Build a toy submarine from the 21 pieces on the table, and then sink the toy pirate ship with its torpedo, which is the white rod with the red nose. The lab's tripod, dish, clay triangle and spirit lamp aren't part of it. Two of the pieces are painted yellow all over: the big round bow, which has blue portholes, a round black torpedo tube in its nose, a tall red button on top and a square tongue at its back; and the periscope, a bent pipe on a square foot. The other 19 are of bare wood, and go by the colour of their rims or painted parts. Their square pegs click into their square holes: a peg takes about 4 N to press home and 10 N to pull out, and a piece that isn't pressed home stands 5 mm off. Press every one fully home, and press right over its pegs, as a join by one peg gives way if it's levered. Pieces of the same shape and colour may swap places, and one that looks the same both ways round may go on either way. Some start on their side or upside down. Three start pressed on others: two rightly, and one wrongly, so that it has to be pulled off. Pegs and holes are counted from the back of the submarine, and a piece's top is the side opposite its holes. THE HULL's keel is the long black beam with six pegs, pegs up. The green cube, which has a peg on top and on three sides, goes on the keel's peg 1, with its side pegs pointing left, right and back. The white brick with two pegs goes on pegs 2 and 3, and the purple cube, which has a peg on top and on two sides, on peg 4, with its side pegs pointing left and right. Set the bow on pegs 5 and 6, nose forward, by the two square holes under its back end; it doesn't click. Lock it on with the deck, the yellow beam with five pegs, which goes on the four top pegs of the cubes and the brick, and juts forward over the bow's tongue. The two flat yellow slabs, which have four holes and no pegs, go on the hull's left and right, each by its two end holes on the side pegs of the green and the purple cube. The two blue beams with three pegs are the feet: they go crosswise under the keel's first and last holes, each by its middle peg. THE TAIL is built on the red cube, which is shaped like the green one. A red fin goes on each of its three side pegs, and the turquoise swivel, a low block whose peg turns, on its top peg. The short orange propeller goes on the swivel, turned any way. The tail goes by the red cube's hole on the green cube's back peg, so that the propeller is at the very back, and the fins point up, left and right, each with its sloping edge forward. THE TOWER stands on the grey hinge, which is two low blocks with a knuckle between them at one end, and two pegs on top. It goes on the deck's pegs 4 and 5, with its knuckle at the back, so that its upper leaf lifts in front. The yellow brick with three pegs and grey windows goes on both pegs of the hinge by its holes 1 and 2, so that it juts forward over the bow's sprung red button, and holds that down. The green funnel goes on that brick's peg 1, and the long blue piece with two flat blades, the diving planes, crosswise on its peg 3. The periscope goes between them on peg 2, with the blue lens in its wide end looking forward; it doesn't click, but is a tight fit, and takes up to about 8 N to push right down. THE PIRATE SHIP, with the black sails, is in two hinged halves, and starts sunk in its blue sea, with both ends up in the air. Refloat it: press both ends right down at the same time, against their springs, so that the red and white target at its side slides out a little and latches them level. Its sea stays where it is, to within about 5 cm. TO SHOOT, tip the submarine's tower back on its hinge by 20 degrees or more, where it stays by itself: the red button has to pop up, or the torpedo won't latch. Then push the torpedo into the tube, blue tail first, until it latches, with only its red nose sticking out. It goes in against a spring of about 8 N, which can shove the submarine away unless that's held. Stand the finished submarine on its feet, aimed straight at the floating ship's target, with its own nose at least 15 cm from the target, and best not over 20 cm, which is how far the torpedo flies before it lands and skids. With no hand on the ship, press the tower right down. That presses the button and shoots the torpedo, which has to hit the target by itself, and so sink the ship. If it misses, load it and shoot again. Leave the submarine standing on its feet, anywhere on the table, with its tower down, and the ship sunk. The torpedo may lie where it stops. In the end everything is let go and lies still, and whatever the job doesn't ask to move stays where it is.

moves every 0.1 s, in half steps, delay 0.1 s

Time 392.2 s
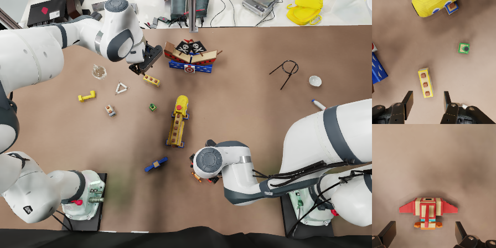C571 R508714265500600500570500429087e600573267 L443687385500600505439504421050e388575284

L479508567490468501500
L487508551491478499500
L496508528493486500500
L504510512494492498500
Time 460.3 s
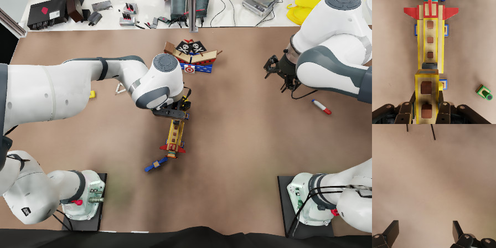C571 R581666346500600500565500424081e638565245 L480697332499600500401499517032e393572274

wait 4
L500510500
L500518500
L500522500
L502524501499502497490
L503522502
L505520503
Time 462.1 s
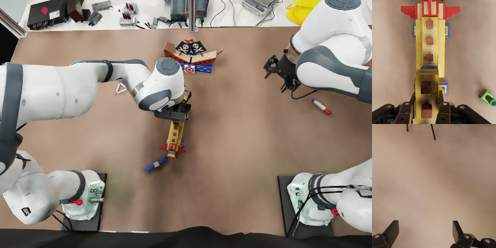C571 R581666346500600500565500424081e638565245 L479703332498600498402499517032e395574276

L501508503
L500506504
L500506504
L500506504
L500508504
L498508503
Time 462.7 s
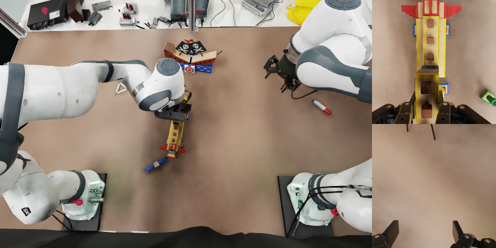C571 R581666346500600500565500424081e638565245 L480703332499600498401499517032e395574277

L494508501
L493506500
L493504500
L493504500
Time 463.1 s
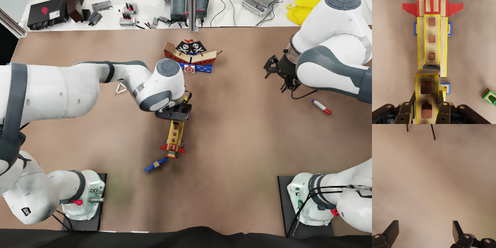C571 R581666346500600500565500424081e638565245 L481704332500600498401500517032e396574277

L493504500
L491504499
L493504500
L493504500
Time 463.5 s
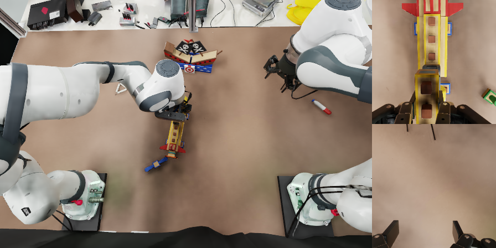C571 R581666346500600500566500424081e638565245 L481704332500600499402500518032e396574277

L491508499
L491510499
L491514499
L491516499
L491518499
L491522499
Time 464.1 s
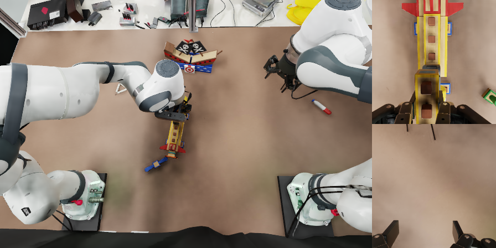C571 R581666346500600500565500424081e638565245 L481704332500600499402500518032e396574277

L489528498
L488532497
L488538497499500502490
L486544496
L486550496498500503490
L486554496
L484560495497500505490
L484566495495500504490
L483572494494500506490
L483576494494500506490
L483576494494500506490
L483576494494500506490
L483576494494500506490
L483576494494500506490
L483576494494500506490
L483576494494500506490
L483576494494500506490
L483576494494500506490
L483576494494500506490
L483576494494500506490
L487556494495500504490
L490536496498500503490
L496518500499500502490
L500498500
L500492500
L500486500
L500478500
L500472500
L497464501
L496458500
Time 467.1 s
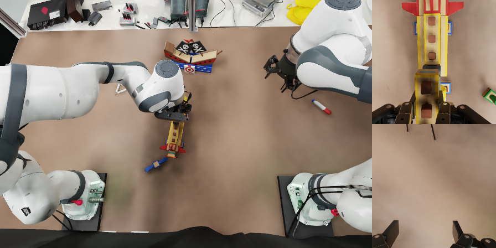C571 R581666346500600500565500424081e638565245 L481704332501600500402501518032e395574277

L493454500
L491454499
L492462497
L494470498
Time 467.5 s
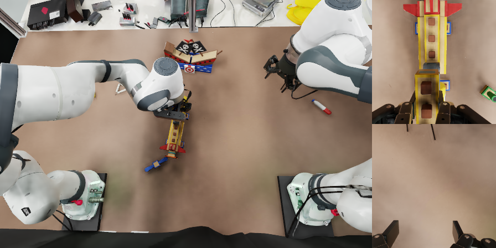C571 R581666346500600500565500424081e638565245 L481701332501600500402501518032e394573275

L495478497
L495482497
L495482497
L495482497
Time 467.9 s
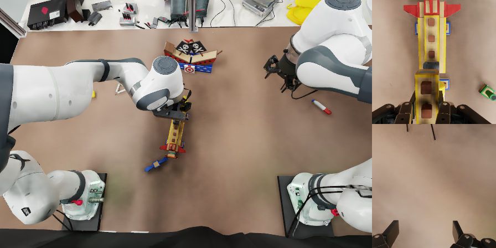C571 R581666346500600500565500424081e638565245 L480699332501600500402501518032e393573275

L497484498
L500486500
L501492498
hold
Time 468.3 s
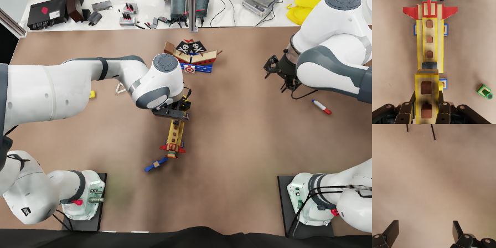C571 R581666346500600500565500424081e638565245 L480697333499600500402499518032e393572274

L502502497
L501504498
L501504498
L501504498
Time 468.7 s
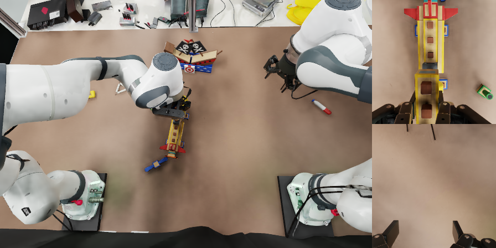C571 R581666346500600500565500424081e638565245 L480697332500600499402500518032e393572274

L501504498
L500504500
L500504500
L500504500
L500504500
L500504500
L500504500
L500504500
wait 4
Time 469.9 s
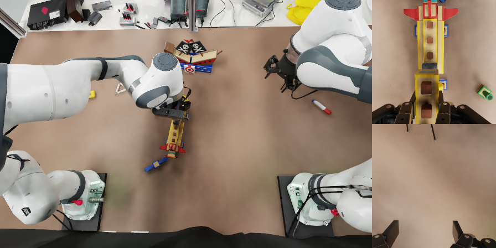C571 R581666346500600500566500424081e638565245 L480697332500600499402500518032e393572274

hold
Le500500500
L502498501e498500499
L502496501e498500499
Le498500499
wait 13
L498508499
L498518499
L498524499
L498530496
L498534496
L497536498
L497532498
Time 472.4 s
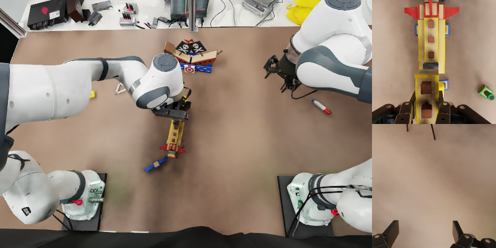C571 R581666346500600500566500424081e638565245 L480698332500600499402500518032e393573275

L497530498
L497528498
L497526498
L496524500
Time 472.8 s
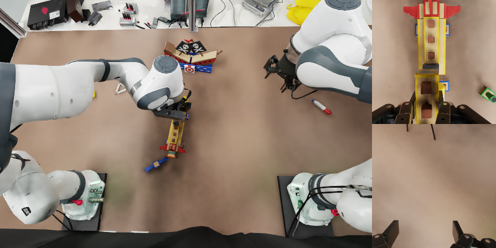C571 R581666346500600500566500424081e638565245 L480700332500600499402501518032e394573275

L496524500
L496522500
L496522500
L494522498
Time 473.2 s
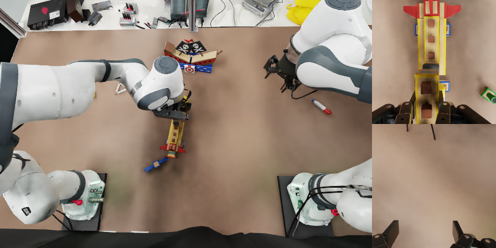C571 R581666346500600500566500424081e638565245 L480701332500600498402501518032e394573276

L494522498
L494522498
L496522500
L496518500
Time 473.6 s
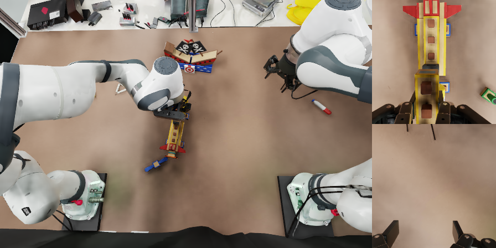C571 R581666346500600500566500424081e638565245 L480702332500600498402501518032e394574276

L497514501
L498508503
L498506503
L498504503
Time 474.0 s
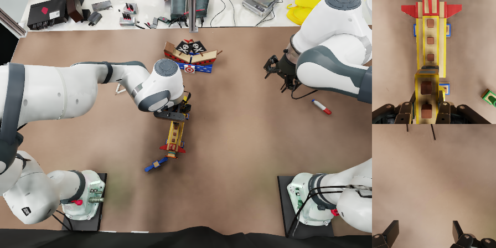C571 R581666346500600500566500424081e638565245 L480704332500600498402501518032e395574277

L498504503
L498504503
L498506503
L498506503
L496506502
L497508501
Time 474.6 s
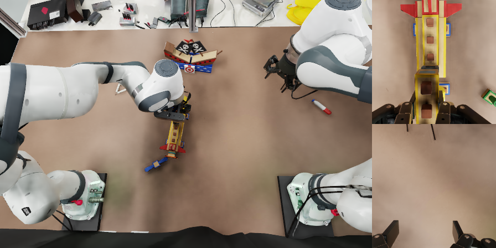C571 R581666346500600500566500424081e638565245 L480704332500600498402501518032e395574277

L497510501
L497512501
L496516500
L496518500
L494522498
L494526498
L494530498
L492534497
L492538497
L492542497
L490546496498498503490
L490546496
L490546496
L490546496
L490546496
L490546496
L490546496
L490546496
L490546496
L490546496
L490546496
L494534498
L496522500499500502490
L497510501
L500498500500500500490
L500492500
L500486500
L500480500
L500474500
L499466502
L497458501
L496454500
L492452497500498504490
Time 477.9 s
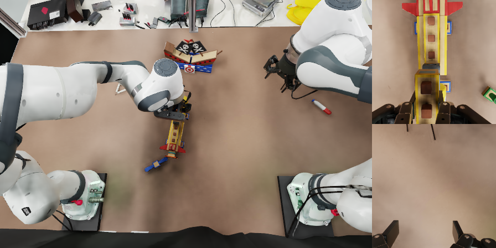C571 R581666346500600500566500424081e638565245 L481702333501600500402502519032e395574276

L493460496
L493470496
L496478495
L496482495
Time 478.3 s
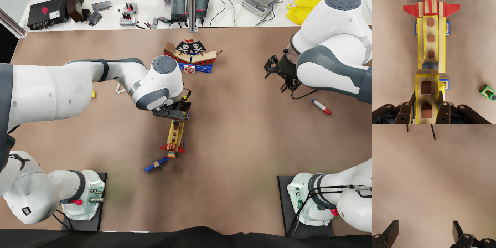C571 R581666346500600500566500424081e638565245 L480699333501600500402501519032e393573275

L496484495
L498484496
L499484497
L501486498
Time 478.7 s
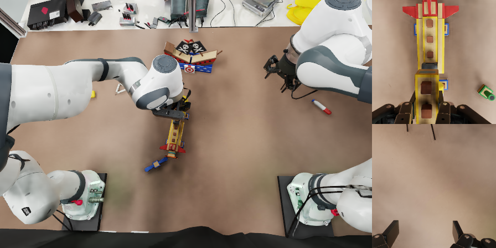C571 R581666346500600500566500424081e638565245 L480698333500600499402500518032e393573275

L501492498
L500498496
hold
hold
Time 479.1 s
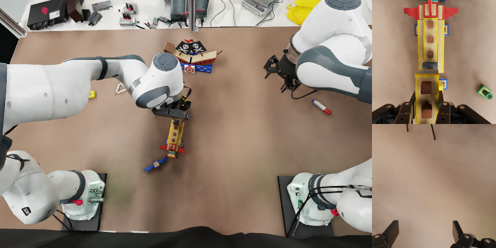C571 R581666346500600500566500424081e638565245 L480697332499600499402500518032e393572274

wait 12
L501500503e500500500
L502498501e500500500
Le500500500
Le500500500
hold
hold
hold
hold
hold
hold
L502506501
L502516501
L499522502
L500526500
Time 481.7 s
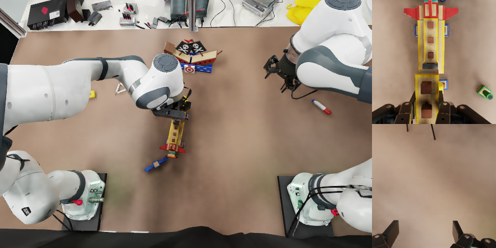C571 R581666346500600500566500424081e638565245 L480697332500600500402500518032e393572274

L499528502
L499528502
L501526503
L501522503
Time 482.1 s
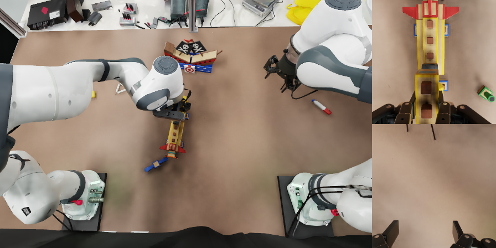C571 R581666346500600500566500424081e638565245 L480699332500600500402500518032e393573275

L501520503
L499518502
L499516502
L499516502
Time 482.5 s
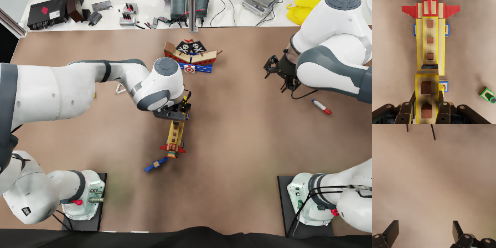C571 R581666346500600500566500424081e638565245 L480701332500600500402500518032e394573275

L499516502
L501516503
L501514503
L501514503
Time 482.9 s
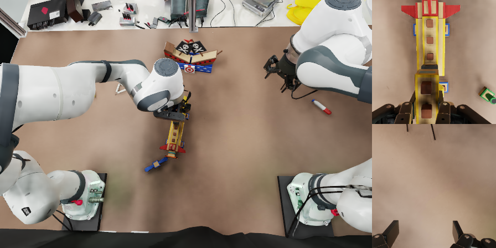C571 R581666346500600500566500424081e638565245 L480702332500600500402500518032e394573276

L501514503
L501514503
L501514503
L499510502
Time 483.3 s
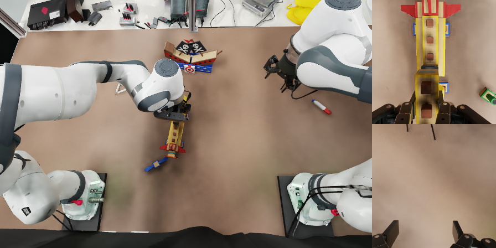C571 R581666346500600500566500424081e638565245 L480703332500600499402500518032e395574276

L498506503
L498502503
L500500504
hold
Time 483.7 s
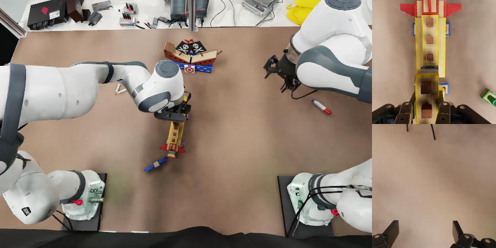C571 R581666346500600500566500424081e638565245 L480704332499600499402500518032e395574277

L499500502
L499502502
hold
L500504500
L500506500
L500508500
L500510500
L498510499
L498512499
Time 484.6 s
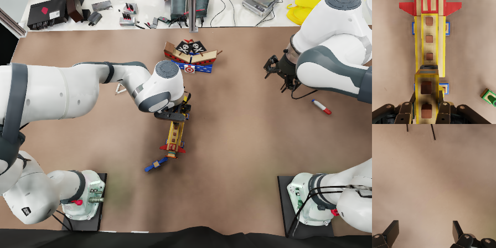C571 R581666346500600500566500424081e638565245 L480705332499600499402500518032e396574277

L498512499
L497514498
L497516498
L497520498
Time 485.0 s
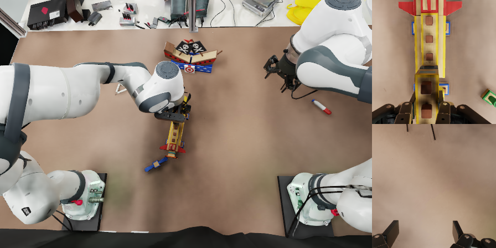C571 R581666346500600500566500424081e638565245 L480706332499600499402500518032e396575277

L497522498
L495526497
L495530497497500501490
L495530497
L495530497
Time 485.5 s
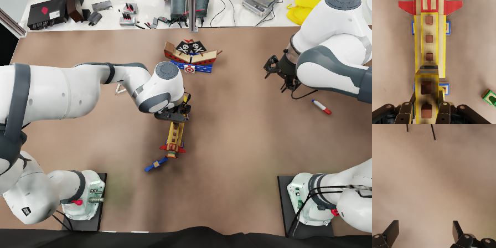C571 R581666346500600500566500424081e638565245 L480706332500600500402500518032e396575277

L495528497
L495528497
L495528497
L495528497
L495528497
L495528497
L495528497
L495528497
L493532496
L492538495
L490542494496500502490
L491546492
L491542492
L500500500500500500490
hold
L498498499
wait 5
L498498499500500500518
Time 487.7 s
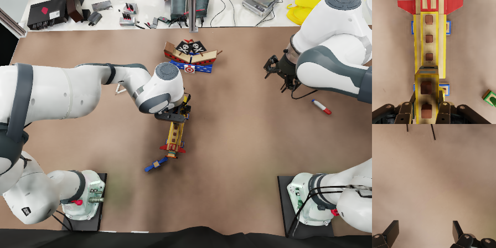C571 R581666346500600500566500424081e638565245 L480707332500600500402500518032e396575278

L498498499500500500518
L498498499500500500518
L498498499500500500511
hold
